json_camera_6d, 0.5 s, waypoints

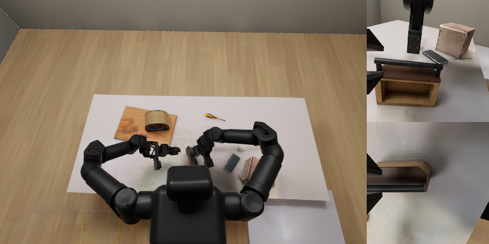R 74 218 1230, -27 46 84, -92 15 -37, 24. L -41 194 1228, 89 13 44, -43 57 70, 29. Camera 1375, -2 -40 -92
{"right": {"position": [0.074, 0.218, 1.230], "rotation": [0.297, 0.874, -0.385, -0.916, 0.147, -0.374], "gripper": 0.024}, "left": {"position": [-0.041, 0.194, 1.228], "rotation": [0.156, 0.812, -0.563, -0.433, 0.568, 0.700], "gripper": 0.029}}

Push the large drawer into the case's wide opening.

{"right": {"position": [0.197, 0.218, 1.199], "rotation": [0.293, 0.875, -0.384, -0.918, 0.145, -0.370], "gripper": 0.025}, "left": {"position": [0.021, 0.219, 1.227], "rotation": [0.284, 0.860, -0.424, -0.767, 0.469, 0.437], "gripper": 0.033}}
